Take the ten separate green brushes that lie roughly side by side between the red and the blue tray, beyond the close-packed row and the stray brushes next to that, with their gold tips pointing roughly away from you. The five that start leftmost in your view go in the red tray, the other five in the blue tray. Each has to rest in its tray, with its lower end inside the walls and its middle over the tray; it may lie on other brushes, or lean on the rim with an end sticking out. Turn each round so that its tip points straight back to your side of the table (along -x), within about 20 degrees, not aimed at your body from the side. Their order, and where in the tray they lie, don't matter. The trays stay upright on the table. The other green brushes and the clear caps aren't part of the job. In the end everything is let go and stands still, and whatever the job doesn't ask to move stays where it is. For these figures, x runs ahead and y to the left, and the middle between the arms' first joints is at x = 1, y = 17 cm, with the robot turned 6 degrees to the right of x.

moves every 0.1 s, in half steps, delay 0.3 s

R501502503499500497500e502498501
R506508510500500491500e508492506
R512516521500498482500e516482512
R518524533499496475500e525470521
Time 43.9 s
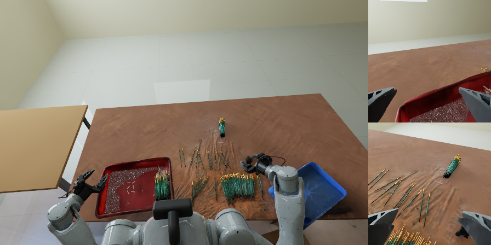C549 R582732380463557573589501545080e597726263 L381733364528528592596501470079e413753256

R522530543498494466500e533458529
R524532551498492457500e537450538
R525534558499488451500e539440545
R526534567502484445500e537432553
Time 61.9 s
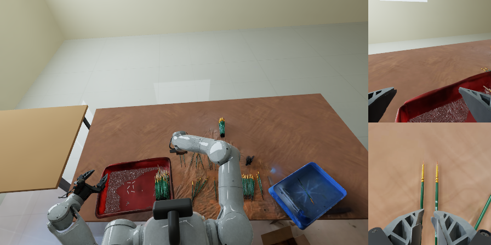C549 R486779416496597526599499516015e540676355 L381733364528528592596501470079e413753256

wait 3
R498508508
R499518515
R498516510
R500518504
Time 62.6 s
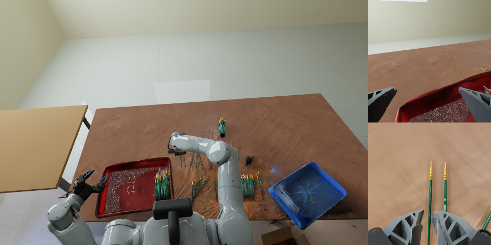C549 R486780416496597526599500515015e539678355 L381733364528528592596501470079e413753256

R500522504500502500500
R501524503
R499518502
R499512502
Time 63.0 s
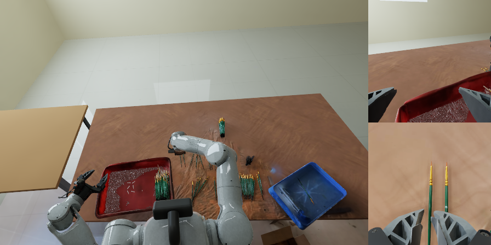C549 R486783418496597525599500515015e537681356 L381733364528528592596501470079e413753256

R502508501
R502506501
R500504500
R500502500500500500485
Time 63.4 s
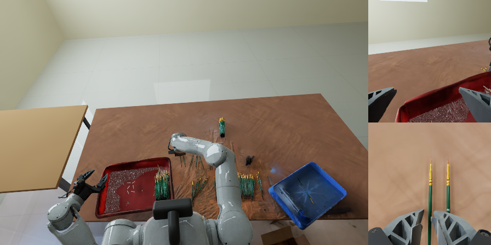C549 R485786418496597525599500514015e537683356 L381733364528528592596501470079e413753256

R500502500500500500485
R502502501500500500494
hold
hold
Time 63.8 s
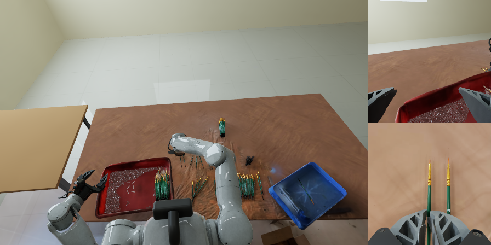C549 R485786418496597525599500514004e537683356 L381733364528528592596501470079e413753256

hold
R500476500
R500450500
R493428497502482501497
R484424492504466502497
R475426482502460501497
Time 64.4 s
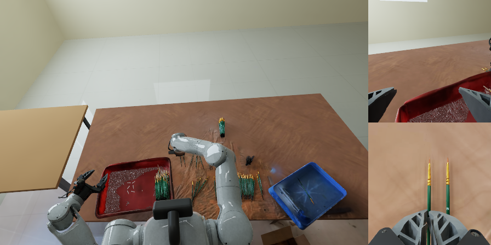C549 R486783417497597525599500514004e538680355 L381733364528528592596501470079e413753256

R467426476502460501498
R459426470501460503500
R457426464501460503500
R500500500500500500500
